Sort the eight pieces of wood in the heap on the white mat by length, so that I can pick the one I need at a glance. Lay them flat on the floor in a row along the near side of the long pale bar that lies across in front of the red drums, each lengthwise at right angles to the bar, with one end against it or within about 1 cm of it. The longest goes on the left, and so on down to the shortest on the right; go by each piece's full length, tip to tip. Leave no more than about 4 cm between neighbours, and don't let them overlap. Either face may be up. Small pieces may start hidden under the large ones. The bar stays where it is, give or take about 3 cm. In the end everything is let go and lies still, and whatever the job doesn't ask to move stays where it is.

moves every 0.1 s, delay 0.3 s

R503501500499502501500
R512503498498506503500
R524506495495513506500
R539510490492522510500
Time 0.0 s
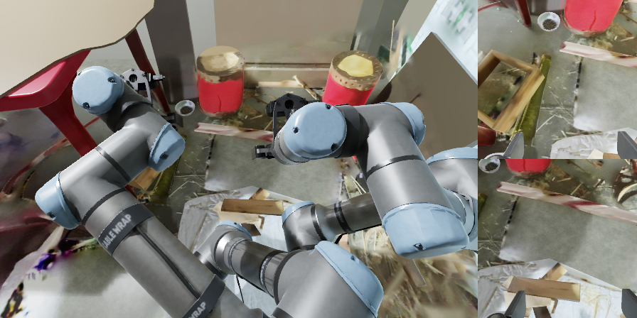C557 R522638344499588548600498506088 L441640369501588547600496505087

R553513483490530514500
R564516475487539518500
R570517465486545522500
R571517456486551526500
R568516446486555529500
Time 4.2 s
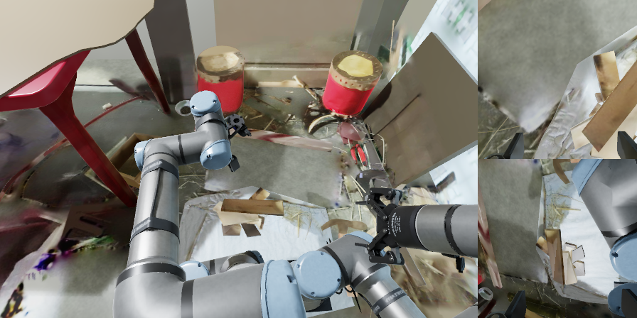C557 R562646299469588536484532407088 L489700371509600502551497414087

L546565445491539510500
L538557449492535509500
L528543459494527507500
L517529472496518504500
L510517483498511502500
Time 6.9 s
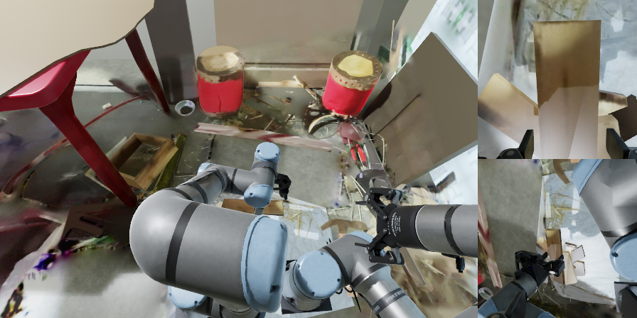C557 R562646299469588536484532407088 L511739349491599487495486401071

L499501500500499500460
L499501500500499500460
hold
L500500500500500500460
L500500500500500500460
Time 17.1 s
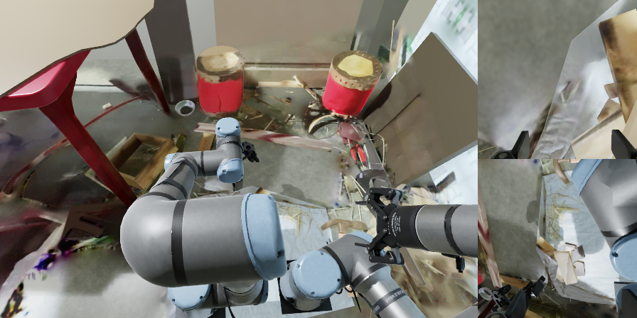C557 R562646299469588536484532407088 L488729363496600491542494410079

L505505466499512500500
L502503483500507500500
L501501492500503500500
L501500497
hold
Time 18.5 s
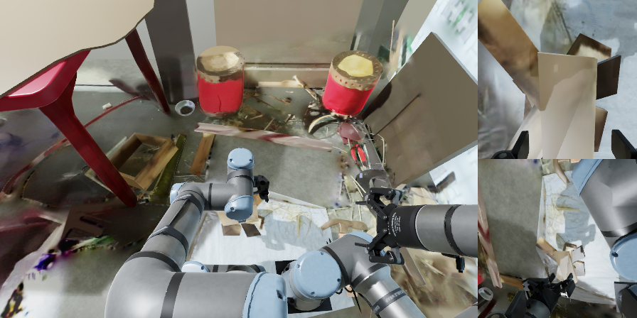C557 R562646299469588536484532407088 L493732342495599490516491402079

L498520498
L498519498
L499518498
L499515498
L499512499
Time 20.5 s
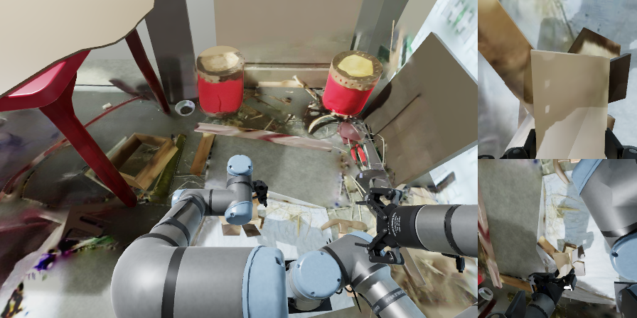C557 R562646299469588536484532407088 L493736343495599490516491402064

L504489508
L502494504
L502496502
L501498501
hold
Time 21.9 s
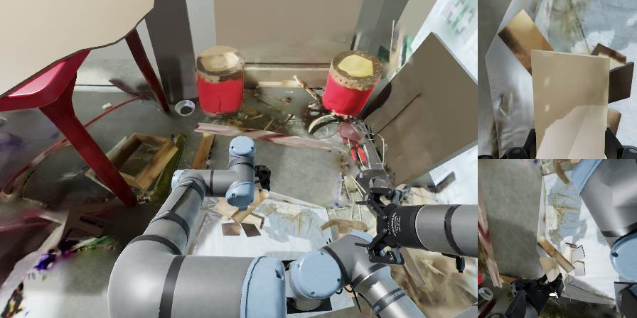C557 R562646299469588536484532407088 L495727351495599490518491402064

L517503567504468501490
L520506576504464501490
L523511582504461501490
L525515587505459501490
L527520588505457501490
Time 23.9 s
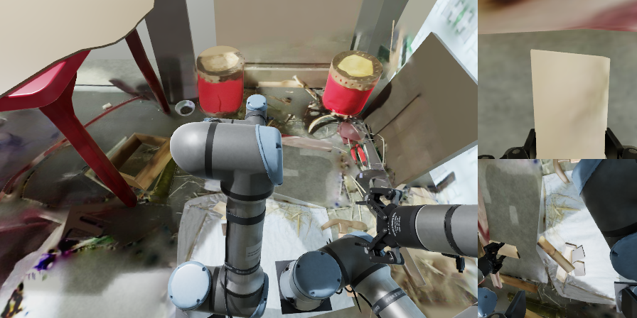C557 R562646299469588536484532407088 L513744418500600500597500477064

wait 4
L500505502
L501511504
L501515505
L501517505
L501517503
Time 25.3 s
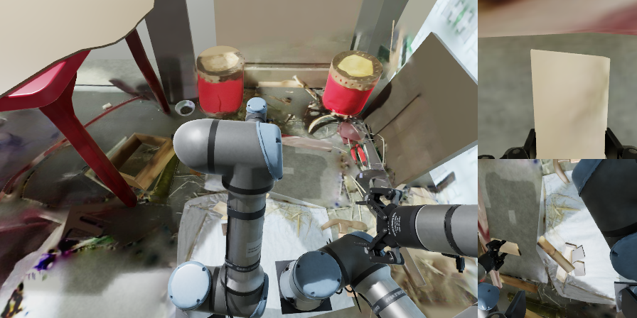C557 R562646299469588536484532407088 L513750420500600500597500477064

L500502499500500500509
L500489499500500500508
L500476499
L500460499500500500488
L500445500500500500488
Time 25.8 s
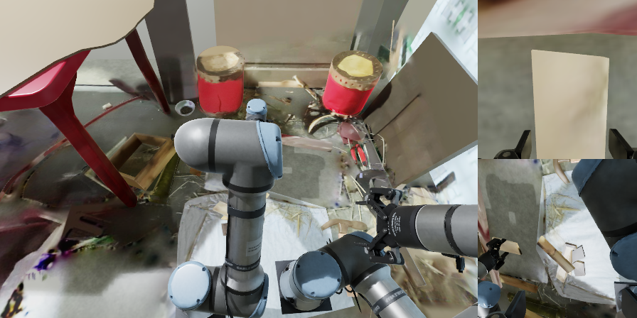C557 R562646299469588536484532407088 L513752420500600500597500477073

L500454500500500500488
L500466499
L500479499
L500489499
L500494500
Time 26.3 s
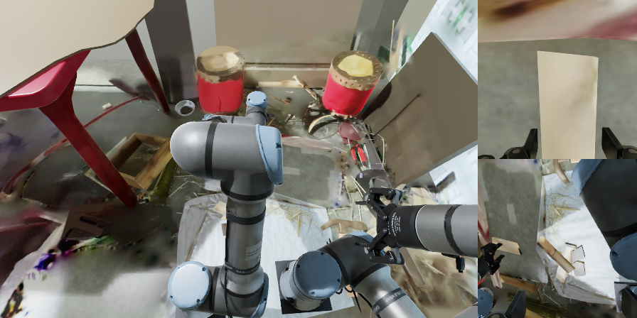C557 R562646299469588536484532407088 L513740420500600500597500477061

L500496500
L500497500
hold
hold
hold
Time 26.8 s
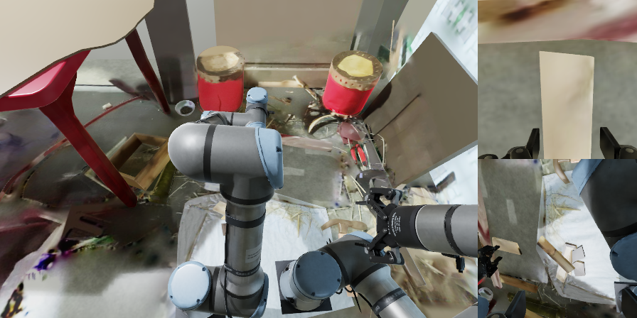C557 R562646299469588536484532407088 L513737420500600500597500477061

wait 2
L499500493500501500500
L497496474499506501500
L493492447498513501500
L489489415497521502500
L484488387496528502500
L479491366495533502500
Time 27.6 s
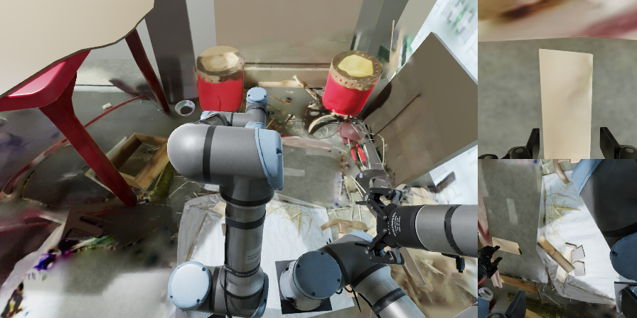C557 R562646299469588536484532407088 L513736416500600499597500475061

L482495391495527501500
L481500386495527501500
L480504388495526501500
L481507393495525501500
L483508411496521500500
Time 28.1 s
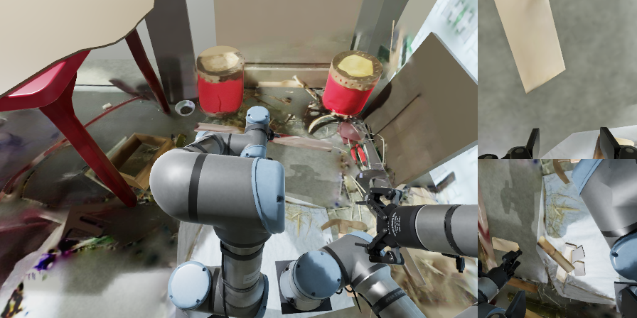C557 R562646299469588536484532407088 L510733383498600495586499449061

L488507438497515500500
L492505462498509500500
L496503480499505500500
L498502490
L499501495
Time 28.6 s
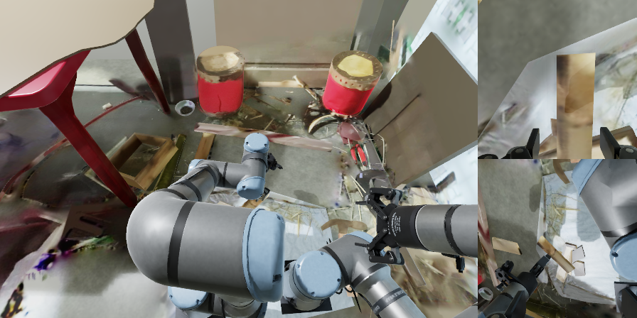C557 R562646299469588536484532407088 L506735357496600492573497432061

L499501498
hold
hold
hold
hold
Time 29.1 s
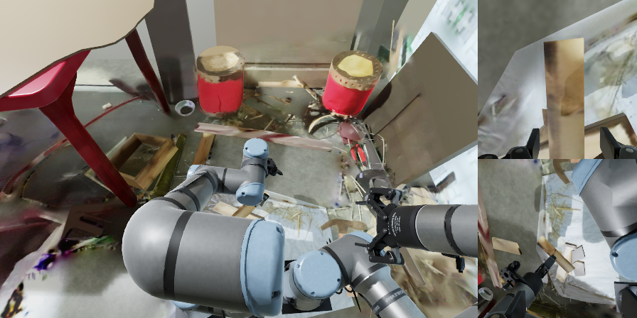C557 R562646299469588536484532407088 L506735354496600491571497430061

L500506501499499501500
L500512500497499503500
L499518500496499504500
L500521501495499505500
L499521501495499505500
L500520500496499504500
L499518500498499502500
L499516499
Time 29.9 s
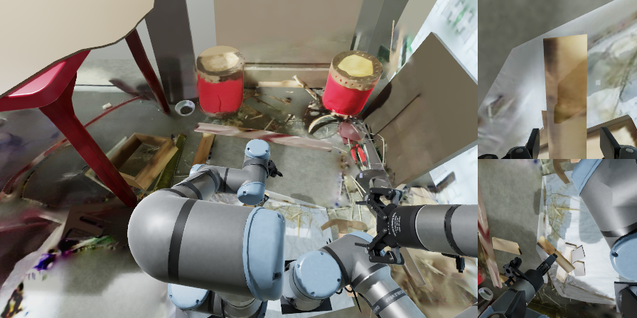C557 R562646299469588536484532407088 L505740354493599488572497431061

L499515499
L499513498
L499511498
L499507499
L500505499
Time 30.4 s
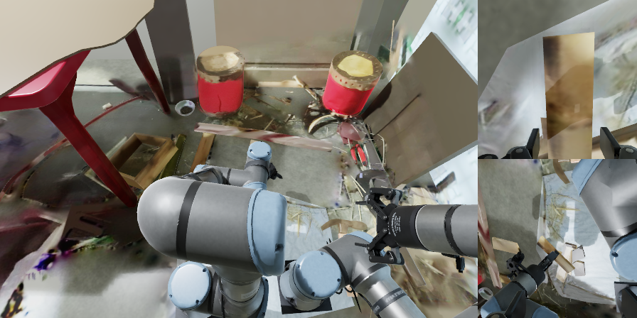C557 R562646299469588536484532407088 L505745354491599486573497431061

L500503499499500500460
L500502499499500500460
L500502500499500500460
L500501500
L500501500500500500460
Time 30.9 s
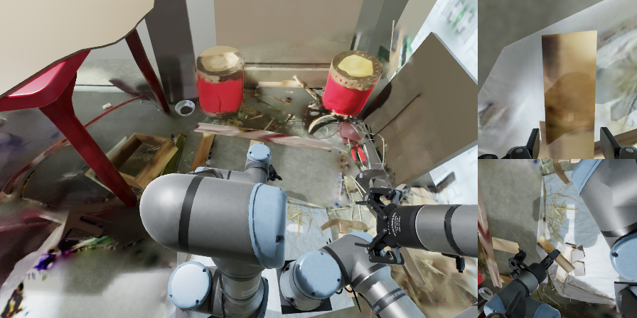C557 R562646299469588536484532407088 L505746354491599486573497431055

L500500500500500500460
L500482500500500500460
L500463500500500500460
L497447517
L495437535
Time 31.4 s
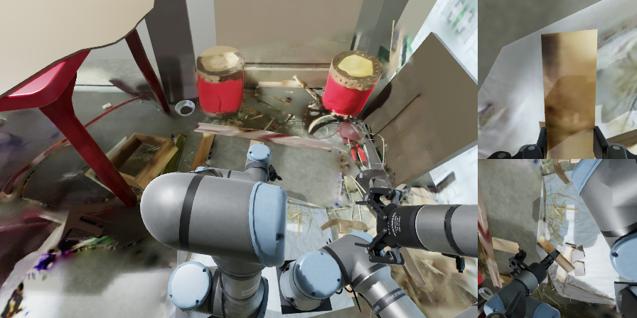C557 R562646299469588536484532407088 L505746354491598485573496431045

L495449534
L495463527
L497478517
L498488509
L499494505
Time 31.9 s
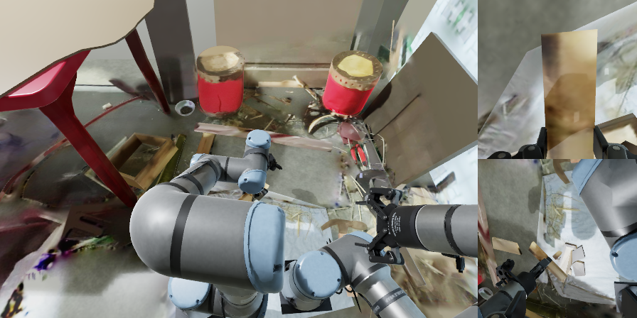C557 R562646299469588536484532407088 L504731361491598485573496431045

L500496502
L500498501
hold
hold
hold
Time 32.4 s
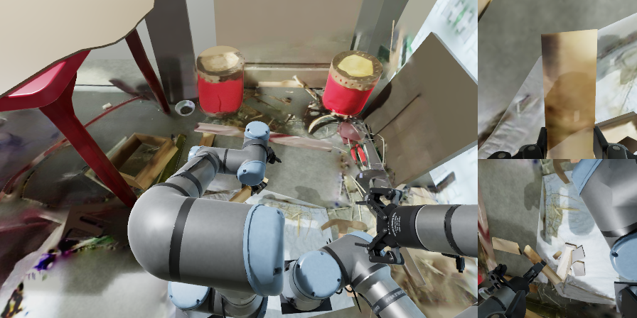C557 R562646299469588536484532407088 L503729362491599485573496431045

hold
L500503513501497500490
L499508546504488499490
L495517592508476498490
L488529635511465496490
L488527618510469496490
L479536632511466496490
L483529596508475497490
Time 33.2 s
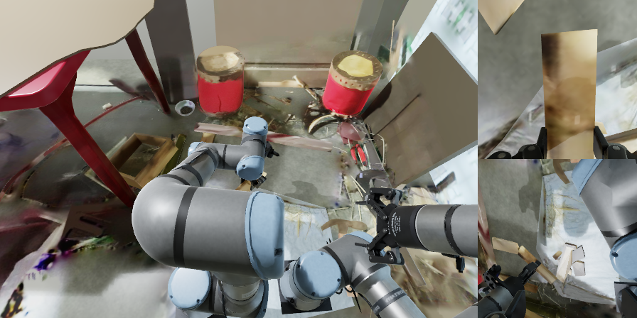C557 R562646299469588536484532407088 L502731376493599489580499440045

L477534599508474497490
L479532582507478497490
L483525561505483497490
L488518539503489498490
L494511521501494499490
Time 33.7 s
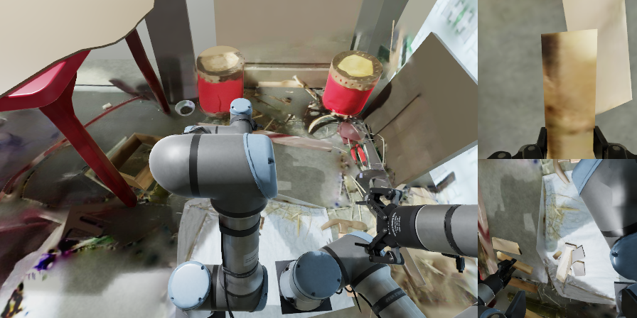C557 R562646299469588536484532407088 L495741412499600498595501469045

L497506510501497499490
L499503505
L500502502
L500502501
hold
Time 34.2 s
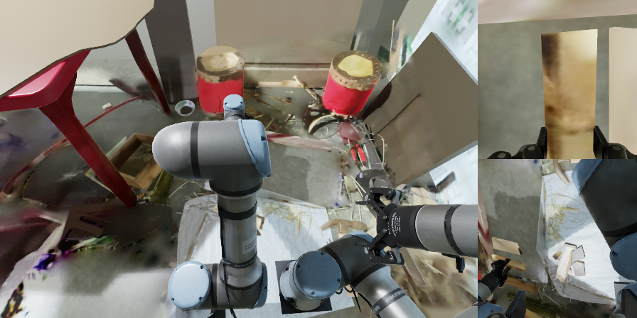C557 R562646299469588536484532407088 L492744419500600501597500476045

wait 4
L500505501
L501511503
L501515504
L501517504
L501517503
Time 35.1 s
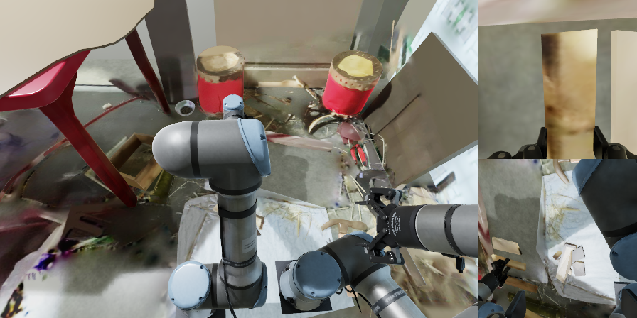C557 R562646299469588536484532407088 L492746420500600501597500477045

L501514502
L501511501
L501508501500500500514
L501505500500500500509
L500503500500500500509
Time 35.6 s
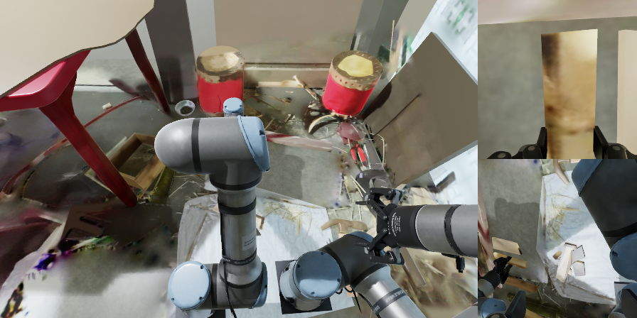C557 R562646299469588536484532407088 L492750421500600501597500477045

L500502500500500500509
L500489499500500500508
L500476499
L500459499500500500515
L500445501500500500515
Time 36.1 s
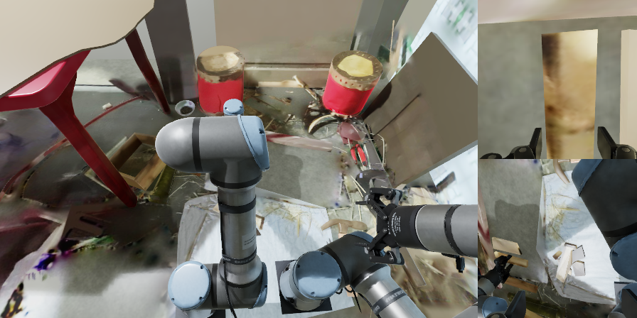C557 R562646299469588536484532407088 L492751420500600501597500477054

L500453501500500500515
L500465501500500500515
L500479501500500500505
L500488501
L500494501
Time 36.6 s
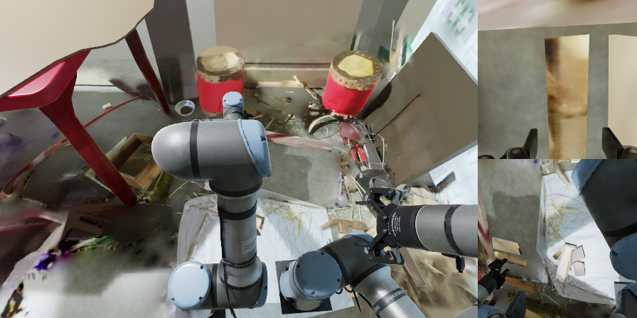C557 R562646299469588536484532407088 L492740420500600500597500477069

L500498501
hold
L500503500
L500504500
L500504500
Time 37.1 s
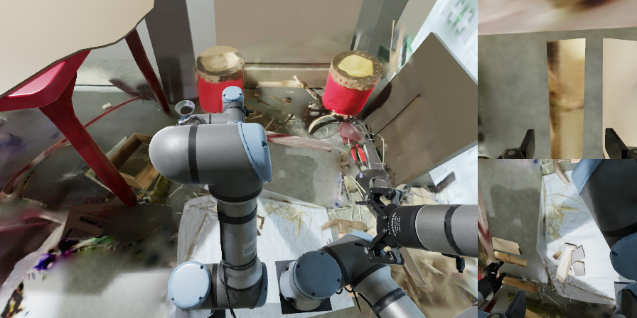C557 R562646299469588536484532407088 L492736420500600500597500477069

L500504500
L500504499
L500502499
hold
hold
hold
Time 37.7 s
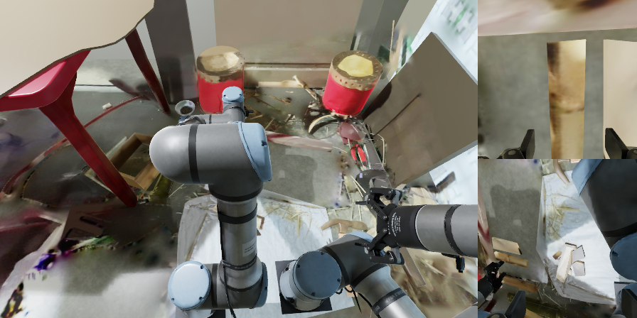C557 R562646299469588536484532407088 L492737421500600501597500477069

hold
L501499498500499500500
L501498493500496500500
L501496486500492500500
L501494476500487501500
L502492467500481501500
L502491457500476501500
L501490447500471501500
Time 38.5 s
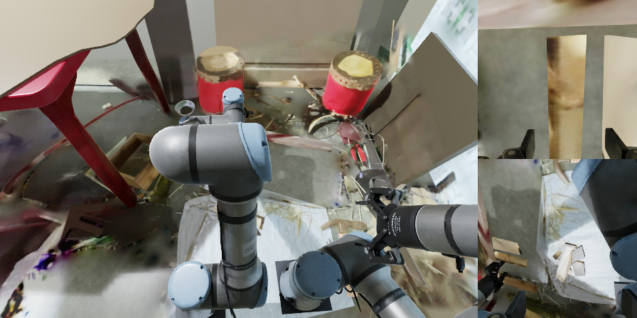C557 R562646299469588536484532407088 L492737418500600500598499481069

L501490439500466501500
L501491432500463501500
L501493426500460501500
L500495421500458502500
L500497418500457502500
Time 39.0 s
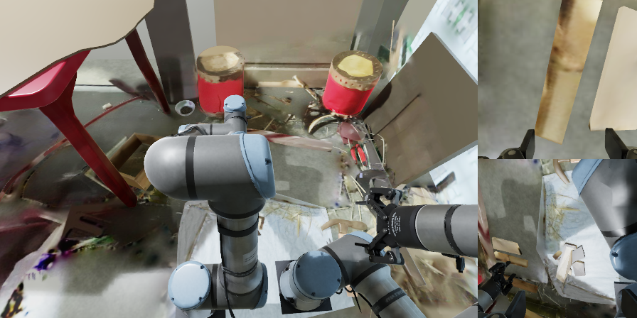C557 R562646299469588536484532407088 L493734403500600499600500509069

L499500416500456502500
L498502416500456502500
L498505418500457502500
L497507420500459502500
L497509425500461502500
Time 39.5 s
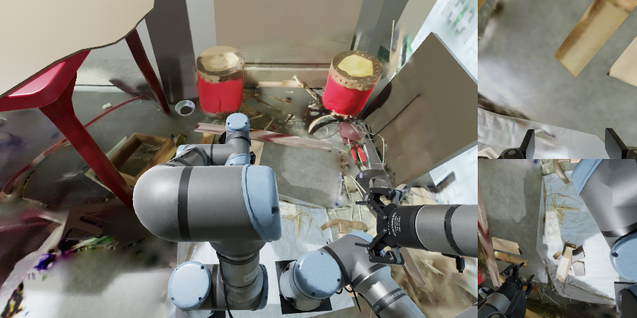C557 R562646299469588536484532407088 L494734376498600498583503555069

L497510431500464502500
L497510438500468502500
L497509447500473502500
L498508458500478502500
L498506470500484501500
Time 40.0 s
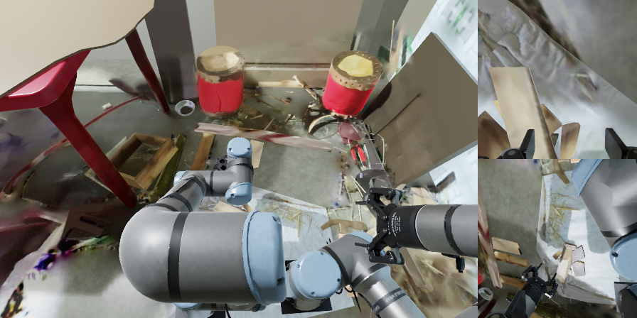C557 R562646299469588536484532407088 L495736356498600496558504581069

L499503481501490501500
L499502490501494500500
L499500495501497500500
hold
hold
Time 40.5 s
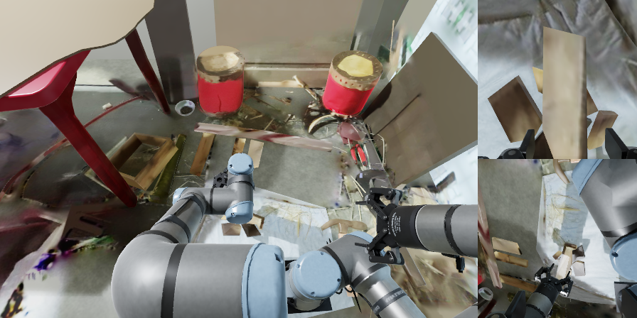C557 R562646299469588536484532407088 L495738345497600495542505591069

hold
hold
hold
hold
hold
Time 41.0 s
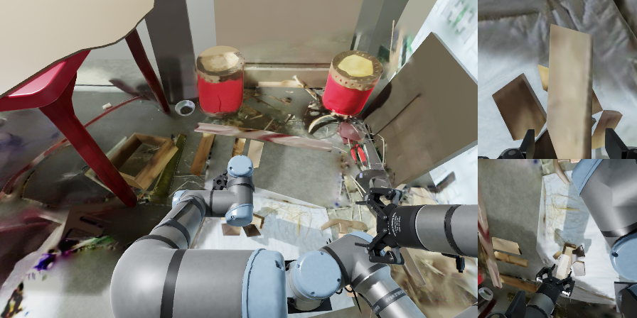C557 R562646299469588536484532407088 L494738345497600496540504591069

hold
L496504502
L491507505
L487510506
L484512508
L483512508
L487513506
L491514503
L494515501
L497516500
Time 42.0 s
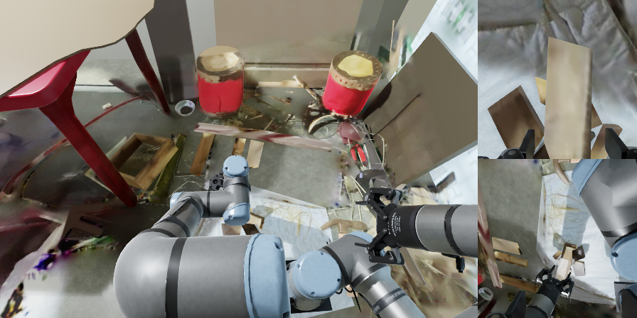C557 R562646299469588536484532407088 L490741347497600496540504591069

L498516499
L498516499
L499513499
L499511499
L499507499
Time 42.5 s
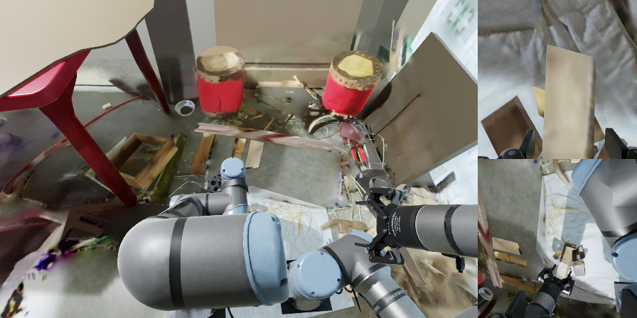C557 R562646299469588536484532407088 L489745347497600496540504591069

L499505499
L499503499500500500460
L499503499500500500460
L500502499500500500460
hold
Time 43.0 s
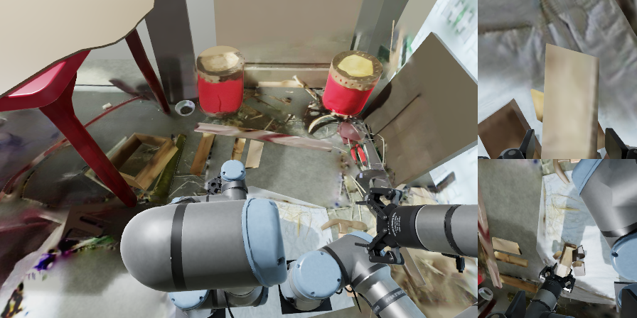C557 R562646299469588536484532407088 L489748347497600497540504591069

L500501499499501500460
L500501499499501500460
L500488499499501500460
L500475499499500500460
L497459517
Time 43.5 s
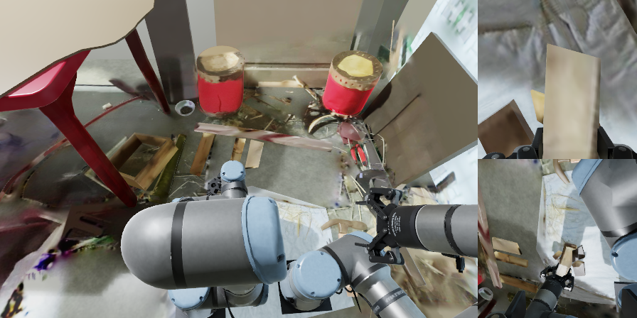C557 R562646299469588536484532407088 L489748347497600496541504591053

L494446536
L494455534
L496467527
L497480516
L499489509
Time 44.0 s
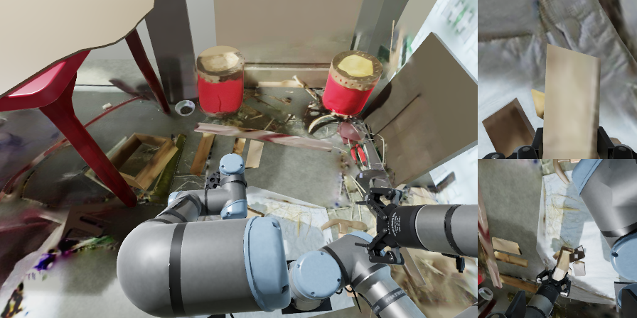C557 R562646299469588536484532407088 L488739351498600496540505591052

L499494505
L500496503
L500498501
hold
hold
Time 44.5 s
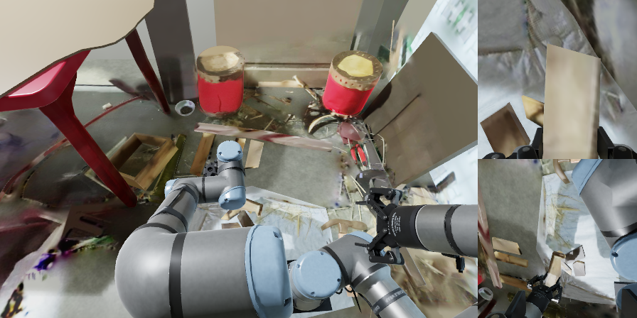C557 R562646299469588536484532407088 L487734355498600496540505591052

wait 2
L500501501500501500490
L499500506500504500490
L499499514500508500490
L498498525500514500490
L497497536500519499490
L496497546500524499490
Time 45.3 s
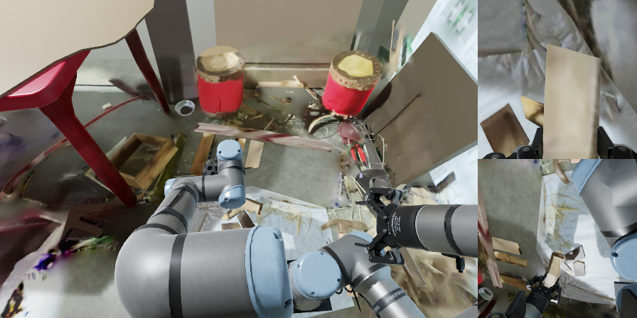C557 R562646299469588536484532407088 L487733356497600496542505591052

L495497556500529498490
L494499564500533498490
L493501570500537498490
L492503575501540498490
L491506578501542498490
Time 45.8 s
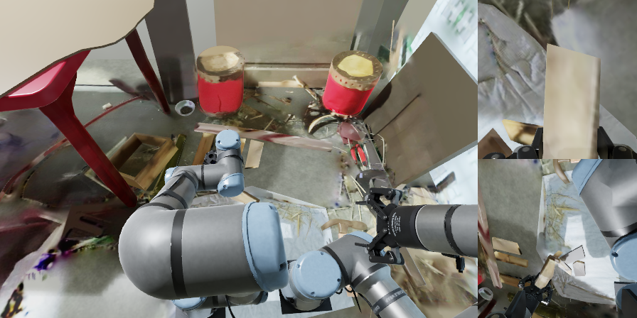C557 R562646299469588536484532407088 L485732369497600497562504578052

L490509580501543498490
L489512581501544498490
L488516580500544498490
L488518578500543498490
L488520574500541498490
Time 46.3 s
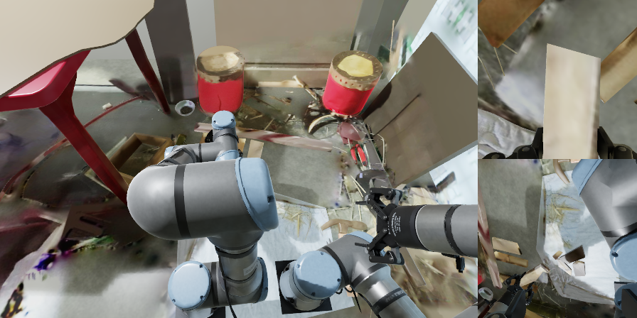C557 R562646299469588536484532407088 L482734391498600498589502545052

L488522568500539499490
L488522561501536499490
L489521554501532499490
L490519546501527499490
L492516537501522499490
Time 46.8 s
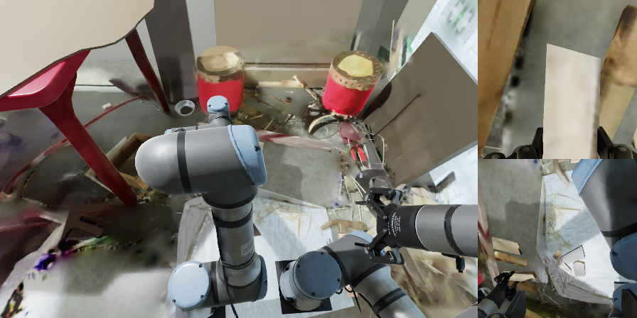C557 R562646299469588536484532407088 L477739413499600499600501504052

L494513527500516499490
L496509518500510500490
L498506510500506500490
L499504505
L499503502
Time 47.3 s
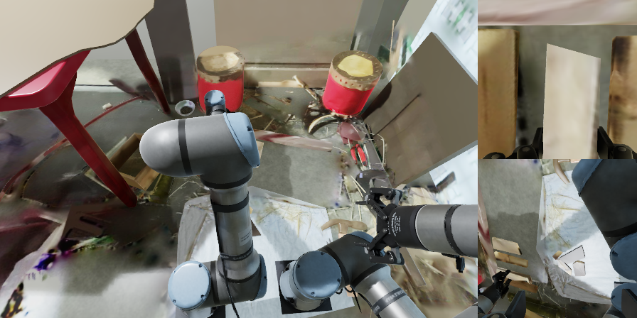C557 R562646299469588536484532407088 L474743425500600500598500479052

L499502501
hold
hold
hold
hold
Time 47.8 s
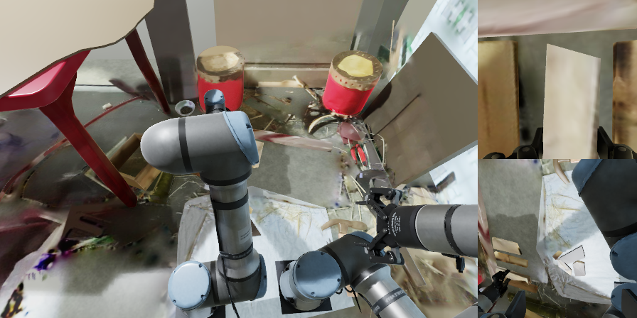C557 R562646299469588536484532407088 L474744426500600500597500477052

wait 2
L501505502
L501511504
L502515505
L502517504
L502517503
L502514501
L501511500
L501508500500500500514
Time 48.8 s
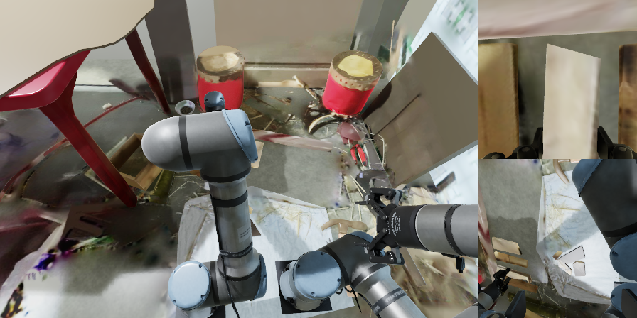C557 R562646299469588536484532407088 L474748427500600500597500477052

L501506499500500500509
L501504499500500500509
L501503499500500500509
L501489499499500500508
L501476498
